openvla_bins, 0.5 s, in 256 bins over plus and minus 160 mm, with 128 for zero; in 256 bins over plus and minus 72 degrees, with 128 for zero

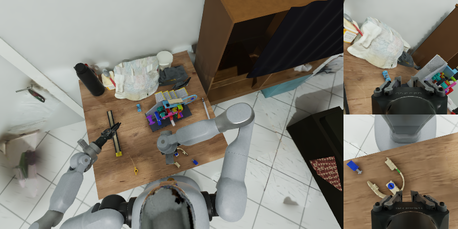R -14 241 1162, 1 36 93, -100 9 -2, 19. L -326 56 1150, 54 -66 52, 71 3 -70, 24. Camera 1264, -1 -36 -93

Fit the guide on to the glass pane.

129 135 137 128 128 128 47 128 128 128 128 128 128 59
